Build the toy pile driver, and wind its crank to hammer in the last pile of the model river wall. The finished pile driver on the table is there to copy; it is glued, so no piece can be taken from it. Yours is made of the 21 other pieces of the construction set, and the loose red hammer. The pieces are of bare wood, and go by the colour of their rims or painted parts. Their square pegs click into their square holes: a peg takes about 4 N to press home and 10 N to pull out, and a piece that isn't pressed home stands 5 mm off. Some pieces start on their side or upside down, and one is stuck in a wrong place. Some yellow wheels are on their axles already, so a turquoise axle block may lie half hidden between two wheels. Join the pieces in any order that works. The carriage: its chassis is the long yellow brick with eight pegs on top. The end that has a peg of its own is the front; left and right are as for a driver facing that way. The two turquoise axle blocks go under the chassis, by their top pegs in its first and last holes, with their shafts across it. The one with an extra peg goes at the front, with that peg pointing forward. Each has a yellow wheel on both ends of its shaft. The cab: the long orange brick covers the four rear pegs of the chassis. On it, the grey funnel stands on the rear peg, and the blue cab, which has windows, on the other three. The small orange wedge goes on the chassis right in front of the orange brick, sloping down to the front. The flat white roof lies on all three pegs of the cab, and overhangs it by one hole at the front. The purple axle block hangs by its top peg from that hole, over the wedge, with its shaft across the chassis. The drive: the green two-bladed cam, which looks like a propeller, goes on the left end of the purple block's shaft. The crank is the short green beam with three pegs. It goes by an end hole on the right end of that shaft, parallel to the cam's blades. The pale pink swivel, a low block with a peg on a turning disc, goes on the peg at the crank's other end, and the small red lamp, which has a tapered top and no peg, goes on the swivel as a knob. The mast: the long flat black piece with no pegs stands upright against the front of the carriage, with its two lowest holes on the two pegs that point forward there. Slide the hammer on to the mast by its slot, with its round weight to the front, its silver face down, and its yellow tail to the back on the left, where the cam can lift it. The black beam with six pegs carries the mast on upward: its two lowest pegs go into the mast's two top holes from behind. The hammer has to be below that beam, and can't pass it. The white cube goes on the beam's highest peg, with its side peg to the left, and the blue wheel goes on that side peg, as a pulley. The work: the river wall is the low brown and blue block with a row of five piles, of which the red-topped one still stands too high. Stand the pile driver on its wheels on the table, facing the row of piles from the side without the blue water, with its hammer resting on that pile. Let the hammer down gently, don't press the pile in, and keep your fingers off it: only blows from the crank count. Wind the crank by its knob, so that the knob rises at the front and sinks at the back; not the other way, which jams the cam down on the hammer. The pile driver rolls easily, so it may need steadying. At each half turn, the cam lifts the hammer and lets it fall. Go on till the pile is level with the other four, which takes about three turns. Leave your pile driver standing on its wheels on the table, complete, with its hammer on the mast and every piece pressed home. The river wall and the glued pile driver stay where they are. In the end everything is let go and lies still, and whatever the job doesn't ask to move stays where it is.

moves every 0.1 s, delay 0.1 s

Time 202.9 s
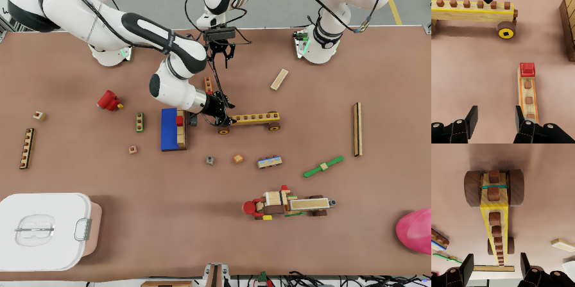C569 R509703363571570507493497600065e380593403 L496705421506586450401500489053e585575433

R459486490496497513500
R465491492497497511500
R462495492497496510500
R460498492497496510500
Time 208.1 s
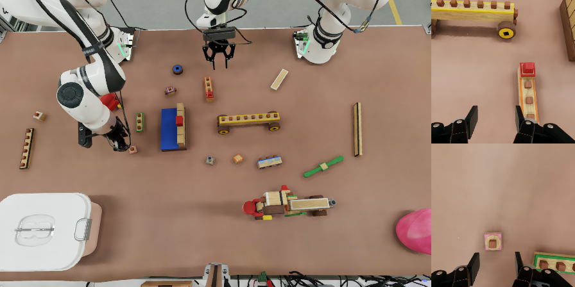C569 R398713337501600501476500597051e364572423 L496705421506586450401501489053e585575433

R503507491
R502504494
R500501498
R499498500
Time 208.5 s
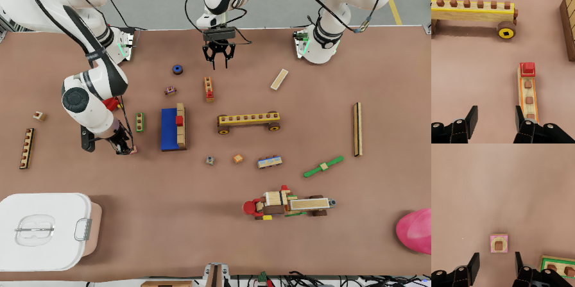C569 R399716335500600500474500597051e365574420 L496705421506586450401501489053e585575433

R499497502
R499497502
R499497502
R499497502
R499497502
R499497502
R499497502
R499497503
R499498503
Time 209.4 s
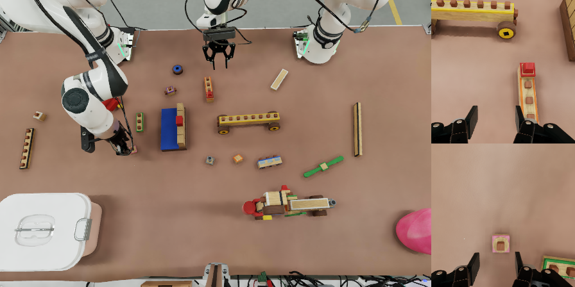C569 R399715334500600500474500597051e365574420 L496705421506586450401501489053e585575433

R498499504
R499500504
R499501503
hold
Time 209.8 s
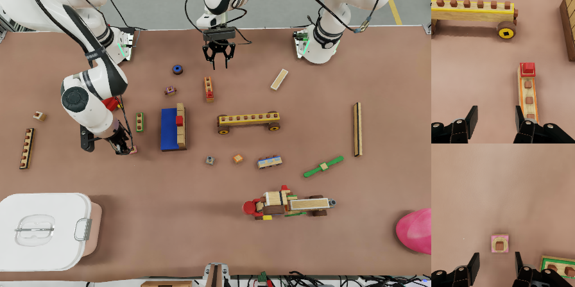C569 R398715335499600500474500597051e365574420 L496705421506586450401501489053e585575433

hold
hold
hold
R500504499500500500512
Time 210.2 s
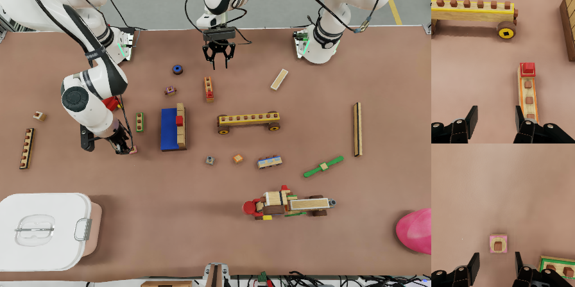C569 R398715335499600500474500597051e365574420 L496705421506586450401501489053e585575433

R500509499500500500512
R501516499500501499512
R501523498
R501529497
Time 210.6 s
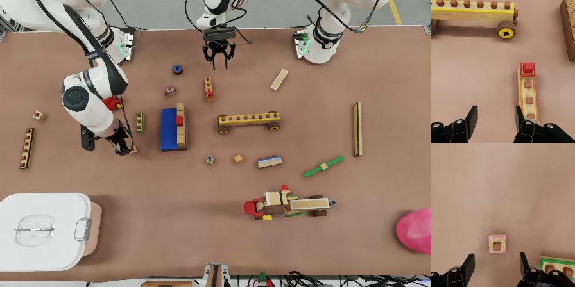C569 R398716336500600500475500597063e365574420 L496705421506586450401501489053e585575433

R500531496
R500527495
R501524495
R502521494
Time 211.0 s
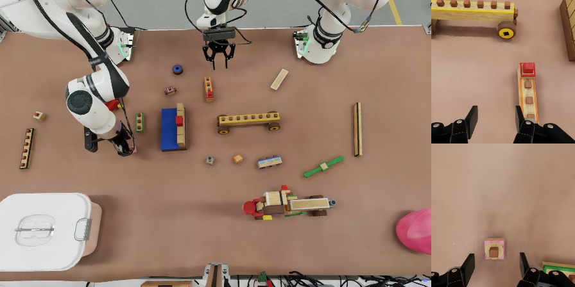C569 R398722337500600500475500597063e365576417 L496705421506586450401501489053e585575433

R502519494
R502517493
R502517493
R503518493
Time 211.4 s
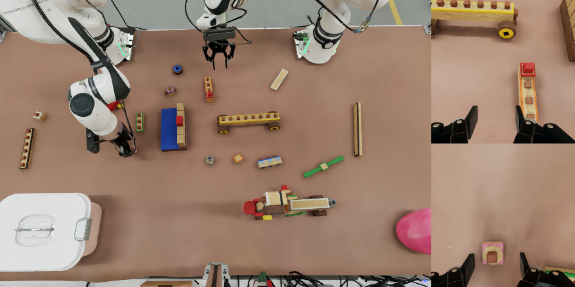C569 R398725337501600500475500597063e365577415 L496705421506586450401501489053e585575433

R503517493
R503516493
R503514492
R503512492
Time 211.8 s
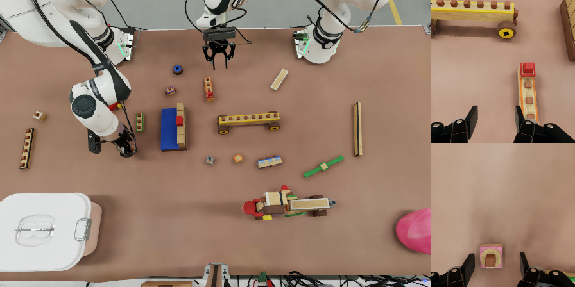C569 R398728337501600500475500597063e365578414 L496705421506586450401501489053e585575433

R503510492
R503509492
R503509491
R503509491
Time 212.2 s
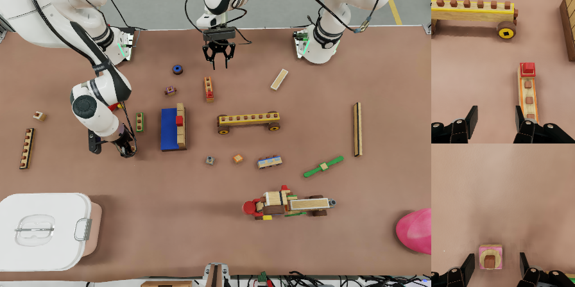C569 R398728337500600500475500597063e366579413 L496705421506586450401501489053e585575433

R503508492
R502507495
R501504497
hold
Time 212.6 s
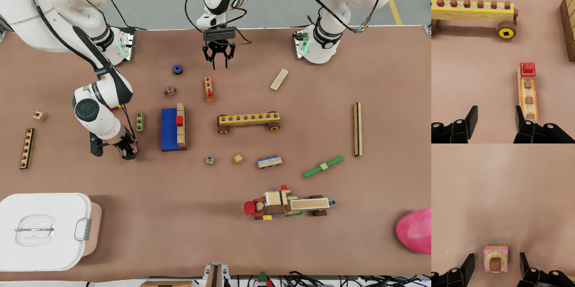C569 R399731335500600500475500597063e366581411 L496705421506586450401501489053e585575433

R499498500
R499497501
R499497502
R499497502
R499497502
R499497502
R499497502
R499497502
R499497502
R499498503
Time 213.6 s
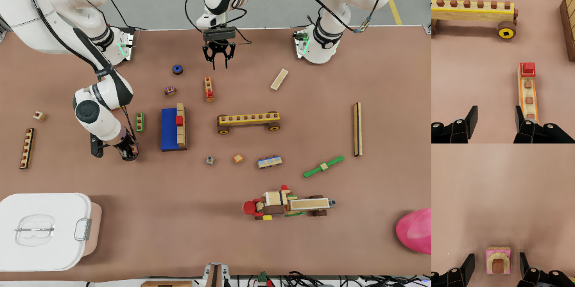C569 R399731334500600500475500597063e366581410 L496705421506586450401501489053e585575433

R499499504
R498500504
R499500504
R499500502
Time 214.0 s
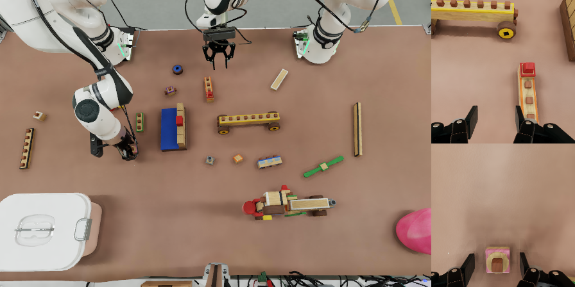C569 R398731335500600500475500597063e366581411 L496705421506586450401501489053e585575433

hold
hold
hold
R500500500500501500460
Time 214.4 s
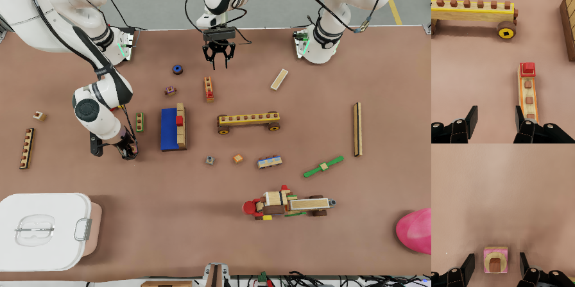C569 R398731335500600500475500597063e366581411 L496705421506586450401501489053e585575433

R500500500500501500460
R500500500500501500460
R500500500500500500460
R500500500500500500469
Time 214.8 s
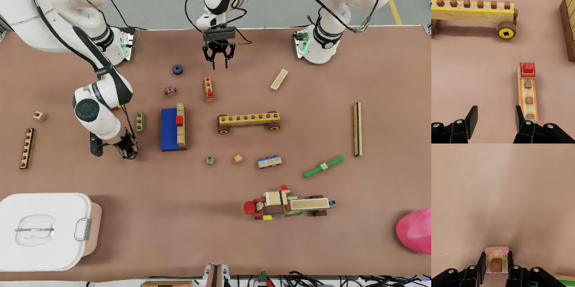C569 R398731335500600500476500597031e366581411 L496705421506586450401501489053e585575433

R500500500500500500469
R500500500500500500469
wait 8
R500496500
R500492500
R500484500
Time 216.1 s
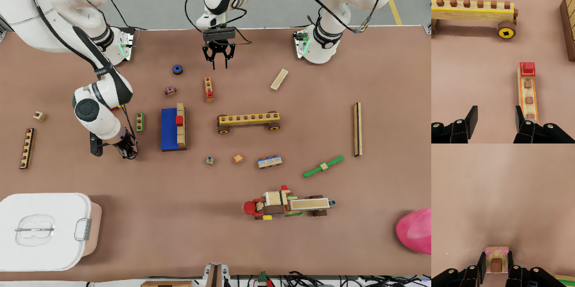C569 R398730335500600499476501597031e366580412 L496705421506586450401501489053e585575433

R500479501
R500476503501498500490
R501476504502497500490
R502480507502491499490
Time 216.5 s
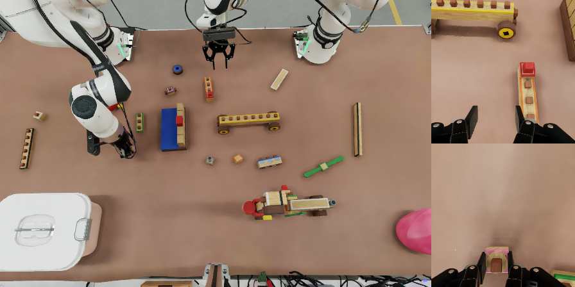C569 R398725334499600498475501597031e366578414 L496705421506586450401501489053e585575433

R502484508502487499490
R502487511502481499490
R503488514502477499490
R504488518502474499490
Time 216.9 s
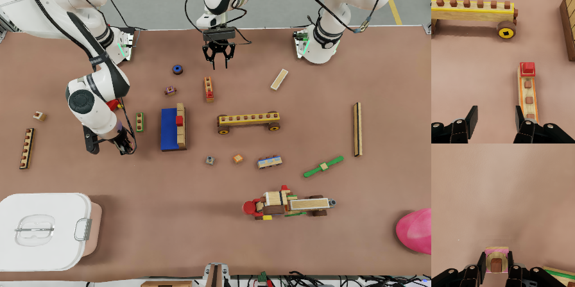C569 R398720335499600498463501593031e365575418 L496705421506586450401501489053e585575433

R504488520502473499490
R504488522502472499490
R504488523502471499490
R504488524502471499490
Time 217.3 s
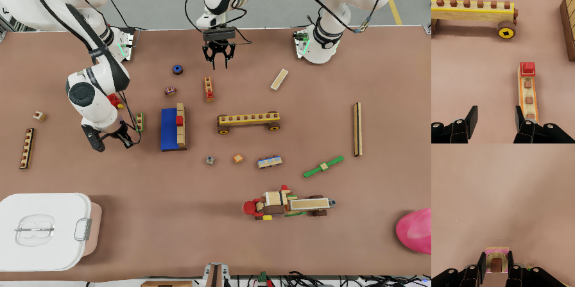C569 R400717341499600499436500577031e364572422 L496705421506586450401501489053e585575433

R504489525501472499490
R504490525501472499490
R505490525501472499490
R506490523501472498490
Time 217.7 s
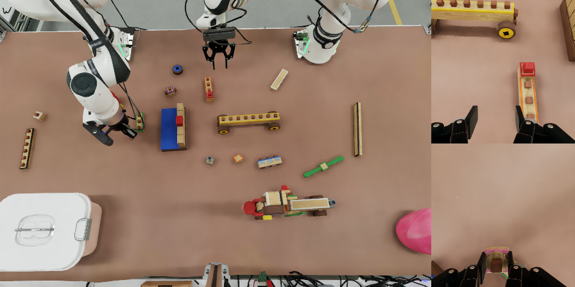C569 R400716347498600499419499559031e364570427 L496705421506586450401501489053e585575433

R507491522501472498490
R507492521501472497490
R507493520501472497490
R507494518500472497490
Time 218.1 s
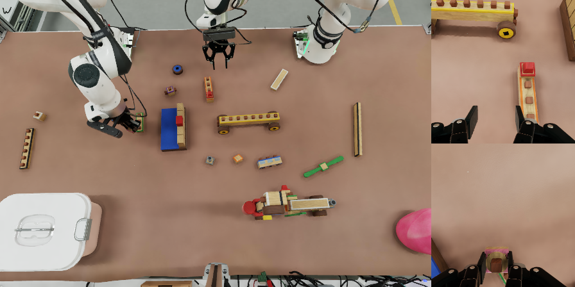C569 R401714355497600500404498529031e365568432 L496705421506586450401501489053e585575433

R507496517500473497490
R507498513500475497490
R507501510500476497490
R507503505500480497490
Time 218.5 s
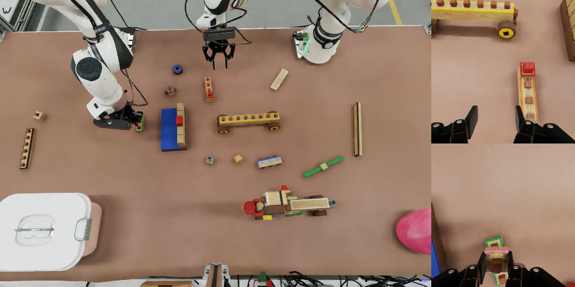C569 R402714359497600500400497506031e365566435 L496705421506586450401501489053e585575433

R507505502499484497490
R506506499499489497490
R506508498499493497490
R506509496500496497490
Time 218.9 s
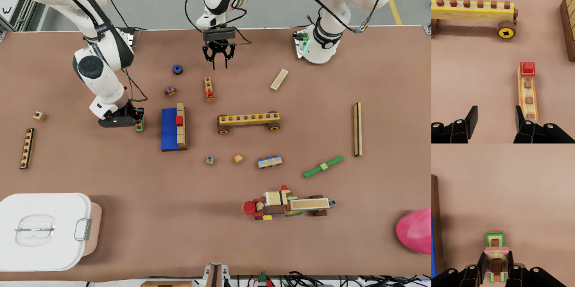C569 R402716361498600500400498491031e365566435 L496705421506586450401501489053e585575433

R506511495500497498490
R506512494500497498490
R506510493500498498490
R506509493
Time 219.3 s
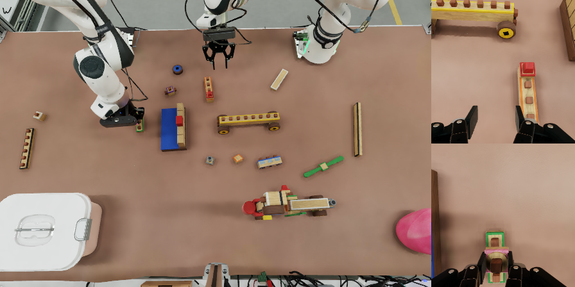C569 R402717362498600500401498489031e365567435 L496705421506586450401501489053e585575433

R506506492
R506505492
R505504491
R505504491
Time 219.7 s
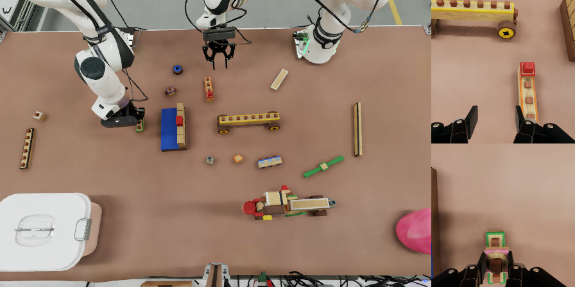C569 R402718362498600500401498489031e365567434 L496705421506586450401501489053e585575433

R505504492
R504504494
R504502495
R502501497
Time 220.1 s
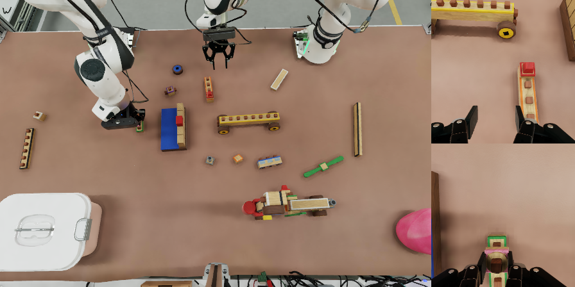C569 R403719361499600499401499488031e365568432 L496705421506586450401501489053e585575433

hold
hold
R499498502
R499498502
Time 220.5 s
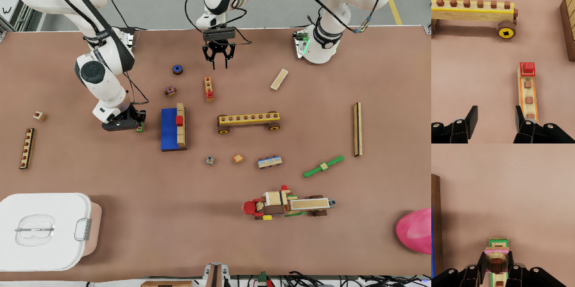C569 R403720360500600500401500489031e364568430 L496705421506586450401501489053e585575433

R499498502
R499498502
R499498502
R499498502
R499498502
R499498502
R499501502
R499503502
R499505502
R500507502
R500509502
R501510501
